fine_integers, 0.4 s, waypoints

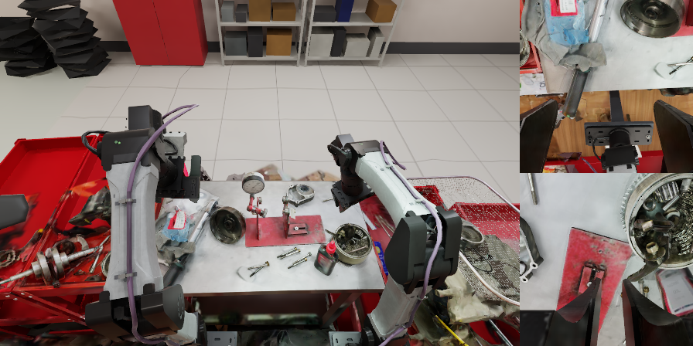R 352 -189 160, 13 -29 -95, -95 -32 -3, 19. L 277 268 310, 44 -2 -90, -2 -100 1, 87. Camera -93 64 829, 65 0 -76, 0 -100 0
35191,-18936,15980,23883,-17317,4133,1860,27655,26766,31026,30451,-223,6981,8700

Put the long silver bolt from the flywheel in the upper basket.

29837,-21557,17713,24145,-17394,4350,1877,27637,26756,31038,30446,-226,6981,8700
